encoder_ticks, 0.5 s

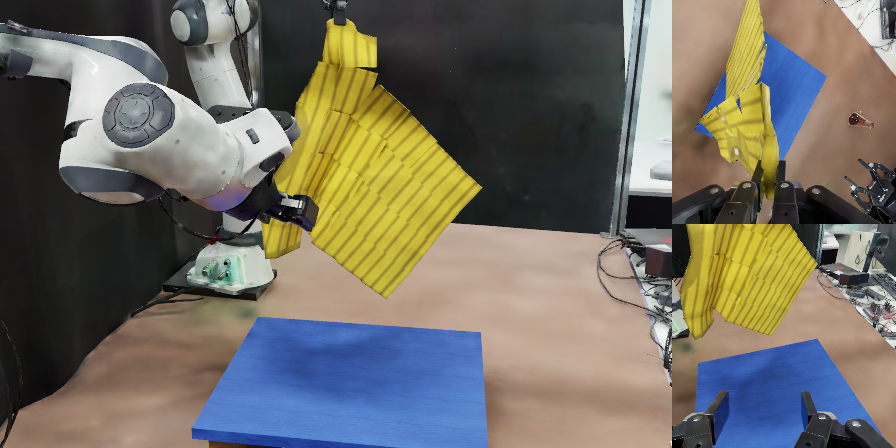R joints 49 -44 -21 -151 44 141 -79, 364 -228 453, 16 82 -55, 98 -19 -1, 62. L joints -6 -21 -25 -84 -22 86 -70, 334 173 698, 17 -37 -91, 53 -75 40, 12. Camera 668 -1144 765, -24 92 -31, 97 25 0
2602,1544,1804,325,2552,3651,1146,62,1981,1810,1769,1097,1799,3022,1252,12

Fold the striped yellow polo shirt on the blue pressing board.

2602,1544,1804,325,2552,3651,1146,62,1981,1811,1769,1097,1799,3022,1252,0
